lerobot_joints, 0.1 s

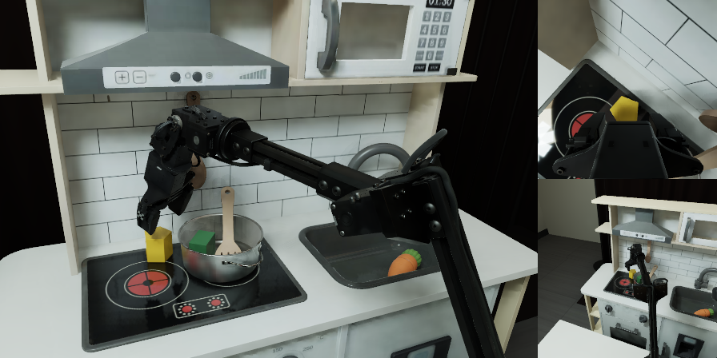R joints 24 29 -33 0 71 -13, 434 192 74, 36 16 -92, 58 -81 9, 49. Camera -104 294 353, 83 -41 -38, -42 -90 4
{"j1.pos": 23.9, "j2.pos": 29.1, "j3.pos": -32.8, "j4.pos": 0.0, "j5.pos": 71.0, "j6.pos": -12.7, "grip.pos": 97}

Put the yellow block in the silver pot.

{"j1.pos": 24.3, "j2.pos": 29.2, "j3.pos": -33.5, "j4.pos": -0.2, "j5.pos": 70.4, "j6.pos": -12.2, "grip.pos": 100}
